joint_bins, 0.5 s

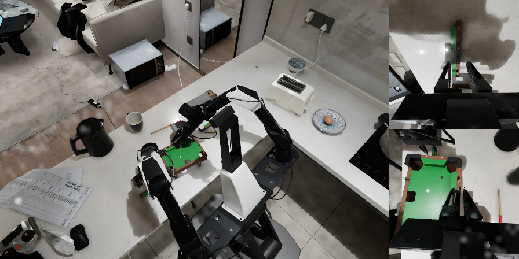R joints 45 116 -91 8 14 -31, 369 63 131, 22 73 -64, 96 -27 2, 17. L joints -22 104 -75 46 20 -100, 315 261 52, 3 20 -98, 98 -21 -1, 33. Camera -158 469 1154, 41 -42 -81, -72 -69 0

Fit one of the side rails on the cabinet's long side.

128 127 127 129 128 128 43 128 128 128 128 128 128 81
